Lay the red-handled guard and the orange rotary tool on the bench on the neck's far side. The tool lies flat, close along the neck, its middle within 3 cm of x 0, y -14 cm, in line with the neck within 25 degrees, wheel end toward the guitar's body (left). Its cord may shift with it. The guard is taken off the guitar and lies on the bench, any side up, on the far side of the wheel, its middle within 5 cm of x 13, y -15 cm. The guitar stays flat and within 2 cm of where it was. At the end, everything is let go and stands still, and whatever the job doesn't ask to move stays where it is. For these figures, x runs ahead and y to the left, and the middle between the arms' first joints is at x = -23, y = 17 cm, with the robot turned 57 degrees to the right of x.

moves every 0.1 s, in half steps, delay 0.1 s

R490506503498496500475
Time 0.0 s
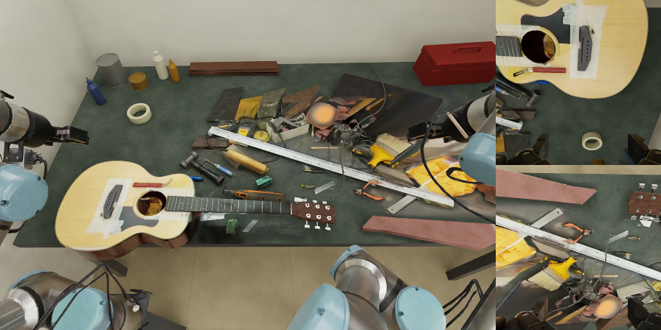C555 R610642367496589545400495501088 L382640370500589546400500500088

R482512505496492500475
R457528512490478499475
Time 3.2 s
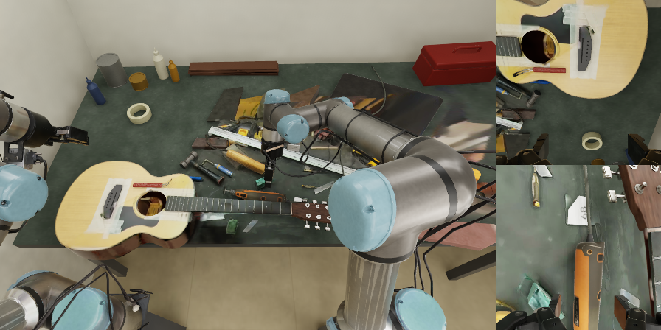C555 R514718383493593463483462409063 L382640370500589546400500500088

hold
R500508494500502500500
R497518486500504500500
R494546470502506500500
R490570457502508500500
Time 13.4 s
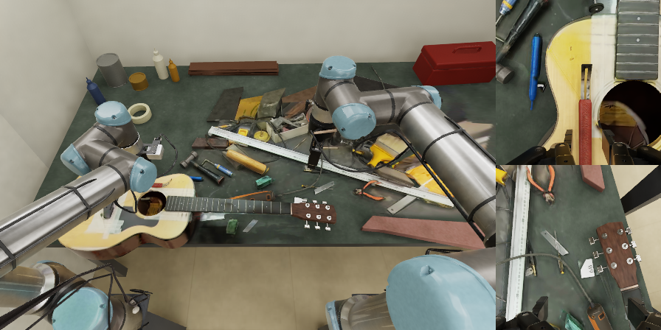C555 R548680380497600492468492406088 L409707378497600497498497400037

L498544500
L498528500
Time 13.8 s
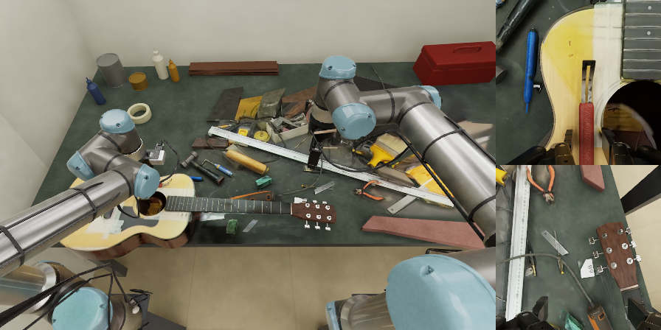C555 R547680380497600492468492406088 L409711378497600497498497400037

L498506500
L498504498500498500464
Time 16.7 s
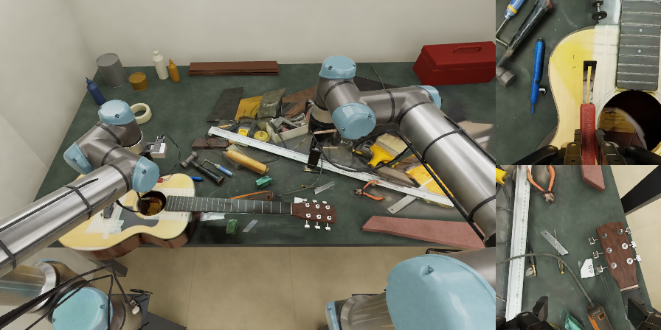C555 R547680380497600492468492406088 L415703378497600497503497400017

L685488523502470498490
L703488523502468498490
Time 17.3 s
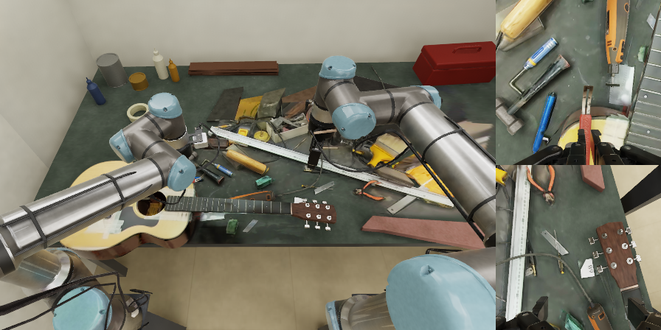C555 R547680380497600492468492406088 L450701383499600499523499403005

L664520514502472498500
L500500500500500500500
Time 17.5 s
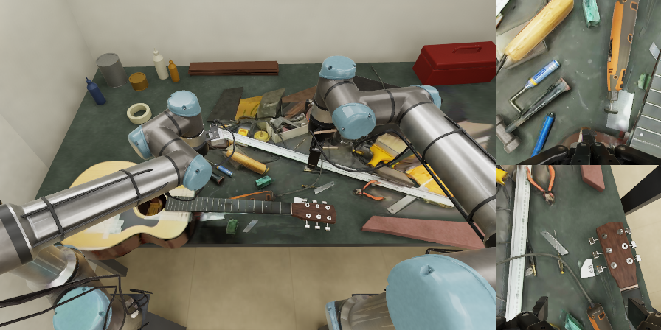C555 R547680380497600492468492406088 L462701384500600499529500404000

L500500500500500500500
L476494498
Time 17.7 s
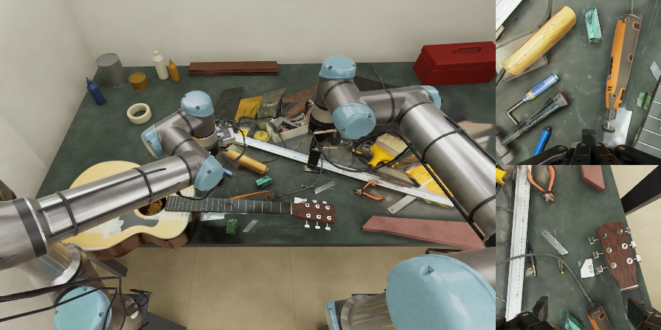C555 R547680380497600492468492406088 L463701384500600499530500405000

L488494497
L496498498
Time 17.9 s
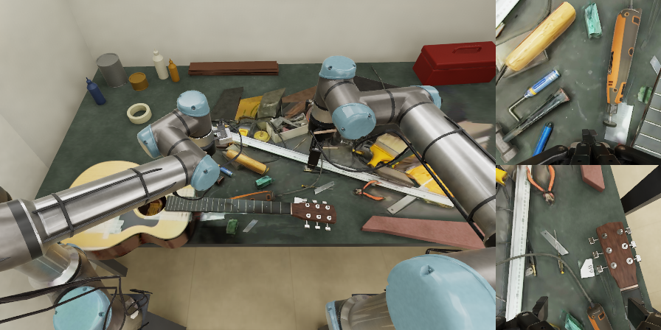C555 R547680380497600492468492406088 L462701384500600500529500404000

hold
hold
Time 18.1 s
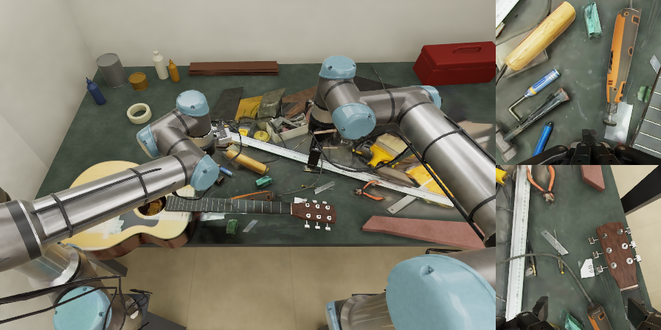C555 R547680380497600492468492406088 L462701384500600500529500404000

hold
L496492498498506500536
L492486497498510502536
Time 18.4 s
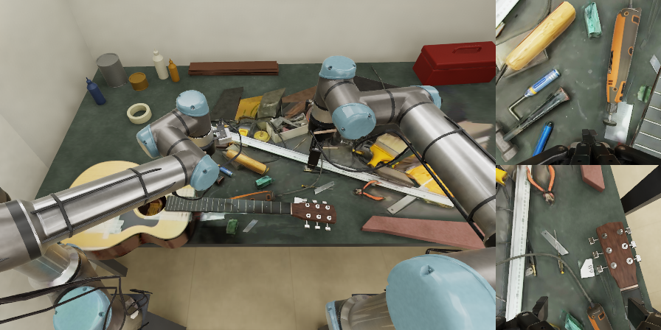C555 R547680380497600492468492406088 L462701384500600499529500404000

L478468496496524502536
L465450495496536504535
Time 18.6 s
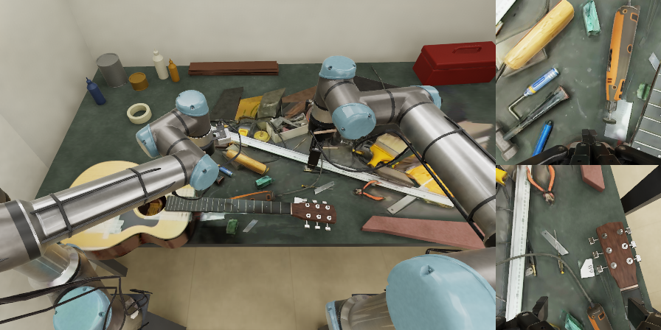C555 R547680380497600492468492406088 L461700384499600499526499404016

L427448492496538504521
L395450487496536502506
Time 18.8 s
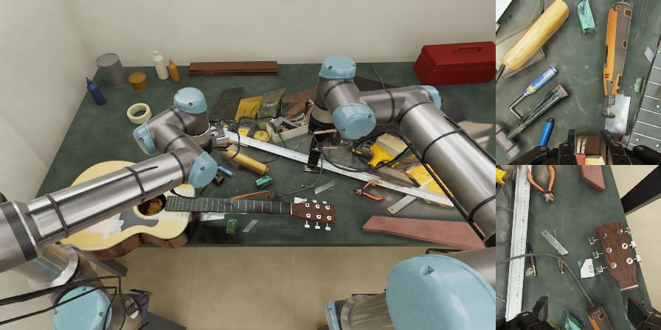C555 R547680380497600492468492406088 L458697383498600498519498402037

L354464482496526502500
L324476479498516500500
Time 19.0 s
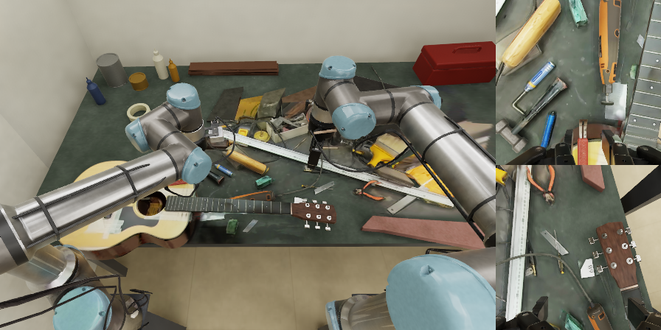C555 R547680380497600492468492406088 L451694383497600497512498401037

L319488477498508500500
L327494476
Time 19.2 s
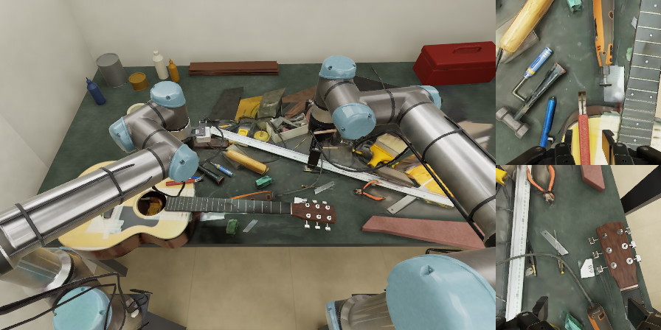C555 R547680380497600492468492406088 L440693382497600497509497400037

L362496481
L394498485
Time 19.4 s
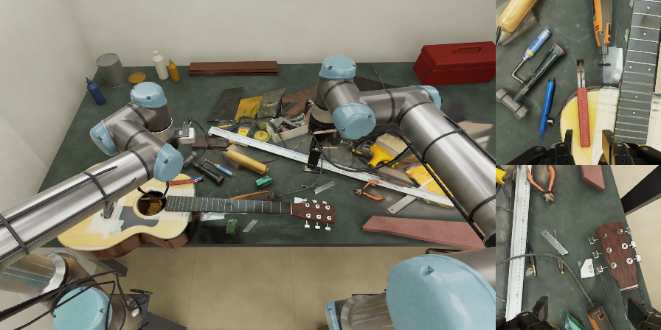C555 R547680380497600492468492406088 L430692380497600497508497400037

L431500490
L459500493
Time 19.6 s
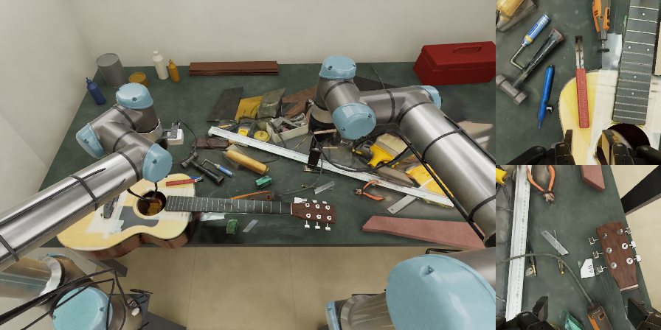C555 R547680380497600492468492406088 L424692379497600497508497400037

L478500496
L490500499
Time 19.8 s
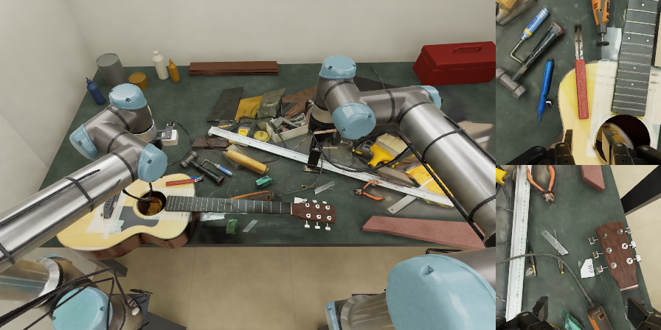C555 R547680380497600492468492406088 L422692379497600497508497400037

L496500500
hold
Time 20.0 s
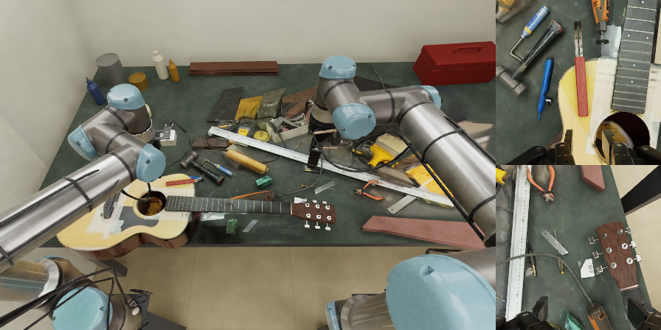C555 R547680380497600492468492406088 L421692379497600497508497400037

hold
hold
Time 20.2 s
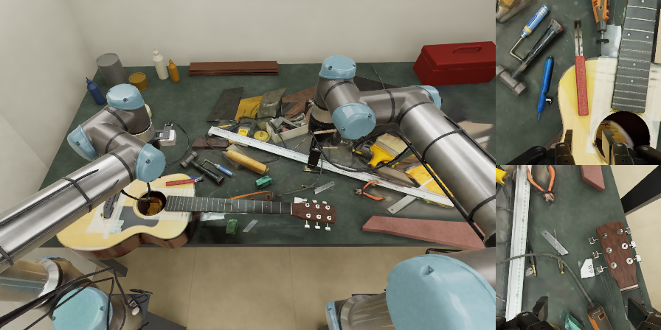C555 R547680380497600492468492406088 L421692379497600497508497400037

hold
L510506501
L518512502
L543528504500494500500
L565542507500492502500
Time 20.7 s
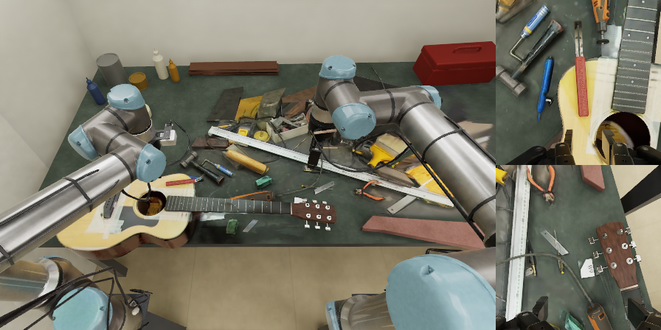C555 R547680380497600492468492406088 L422693379497600497508497400037

L581560509500488502500
L593572510500488502500
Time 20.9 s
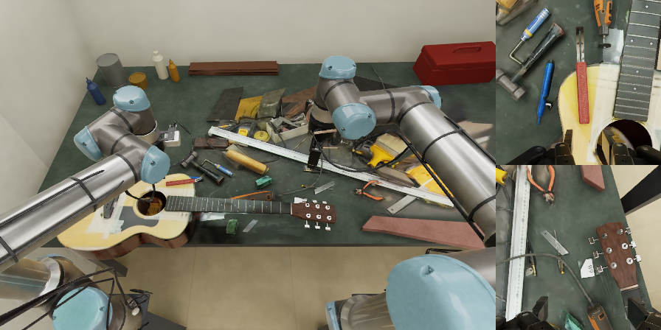C555 R547680380497600492468492406088 L427696380497600497510497401037

L579586507500490500500
L561594505500492500500
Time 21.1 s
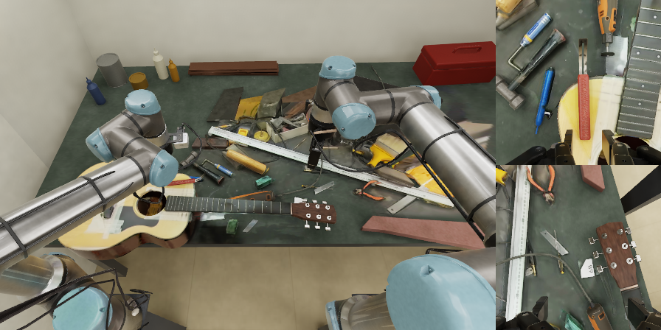C555 R547680380497600492468492406088 L432700380497600497513497401037

L538586503
L522574500
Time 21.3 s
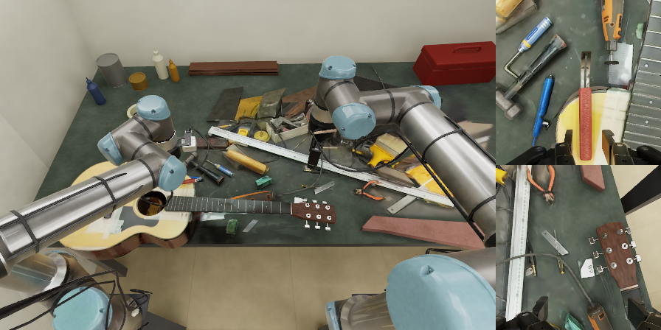C555 R547680380497600492468492406088 L435706381497600497515497401037

L512556501
L506542500
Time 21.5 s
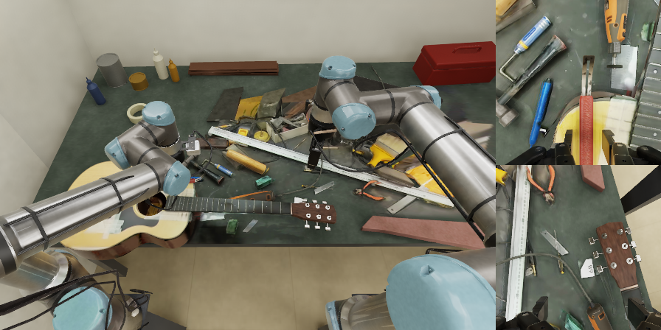C555 R547680380497600492468492406088 L436710381497600497515497401037

L504528500
L504518500
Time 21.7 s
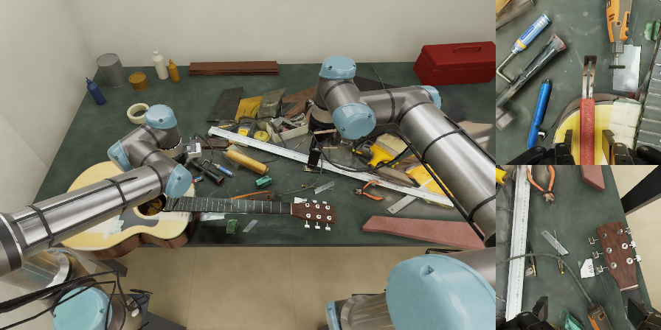C555 R547680380497600492468492406088 L436712381497600497515497401037

L504512500
L502508498
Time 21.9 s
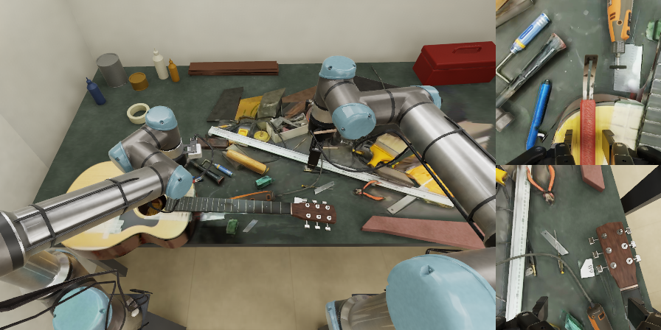C555 R547680380497600492468492406088 L437713381497600497515497401037

L502506498500500500464
L502504498500500500464
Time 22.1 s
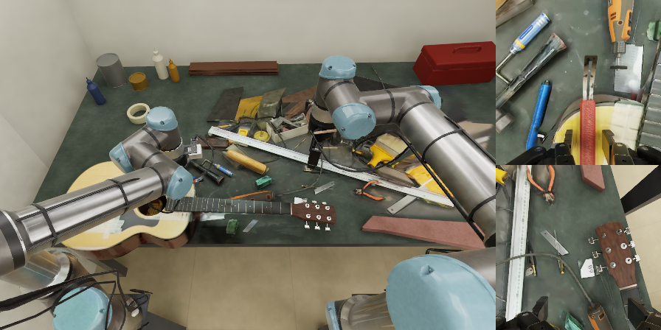C555 R547680380497600492468492406088 L437713381497600497515497401037

L500504498500500500464
hold
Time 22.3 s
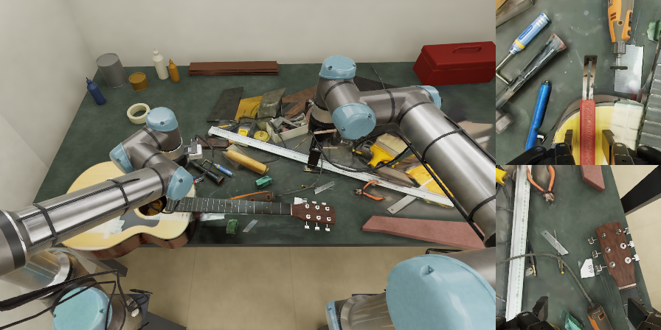C555 R547680380497600492468492406088 L437713381497600497515497401022

L498500498500500500479
L498500498500500500483
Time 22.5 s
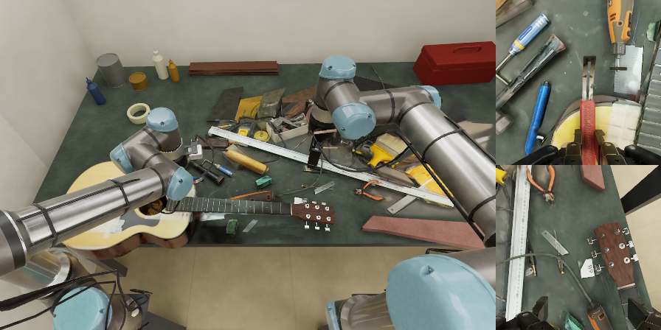C555 R547680380497600492468492406088 L437714381497600497515497401017

L498498498500500500483
L498498498500500502483
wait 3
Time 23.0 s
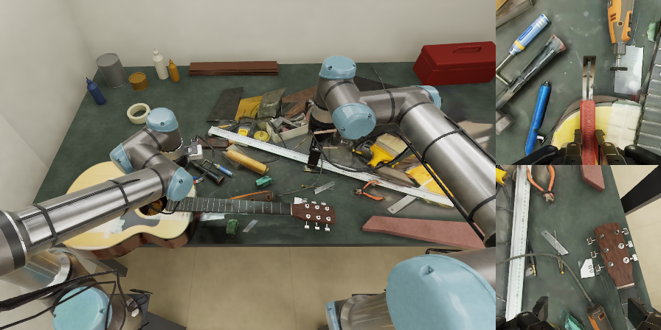C555 R547680380497600492468492406088 L437714381497600497515498401017

hold
hold
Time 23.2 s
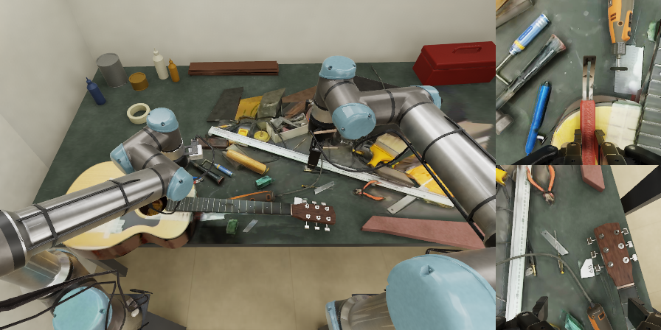C555 R547680380497600492468492406088 L437714381497600497515498401017

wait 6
L498492498
L498486498
L498470498
L498456498
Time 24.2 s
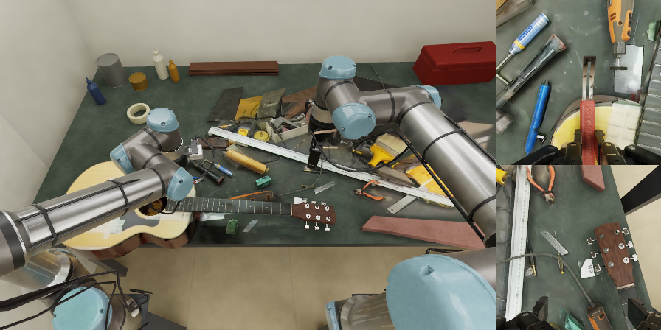C555 R547680380497600492468492406088 L437713381496600497515498401017

L500450500
L500450502
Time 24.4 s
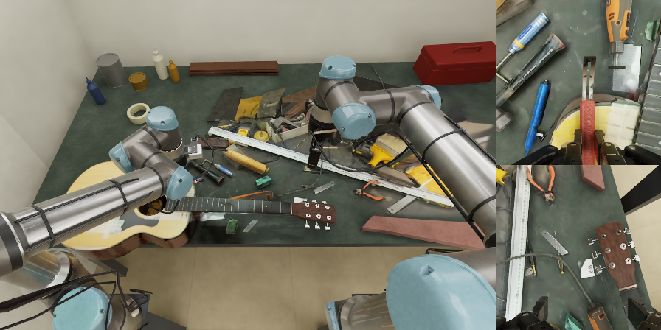C555 R547680380497600492468492406088 L437711380496600497515497401017

L500462502
L500472502
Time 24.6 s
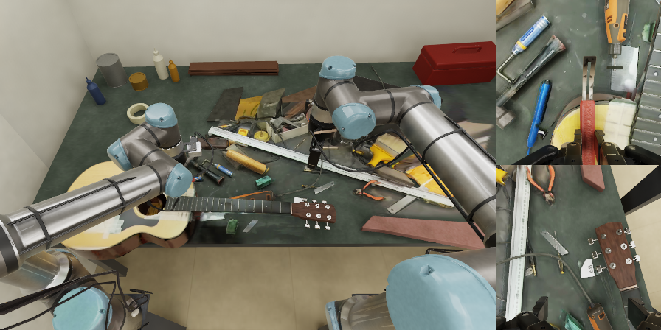C555 R547680380497600492468492406088 L437708381496600497515497401017

L500482502
L500486502
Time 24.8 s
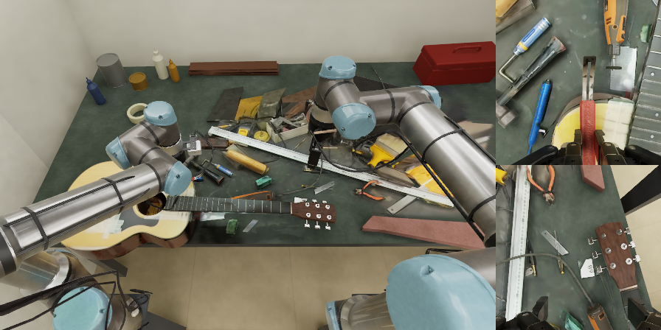C555 R547680380497600492468492406088 L437707381496600497515497401017

L500490502
L500492502
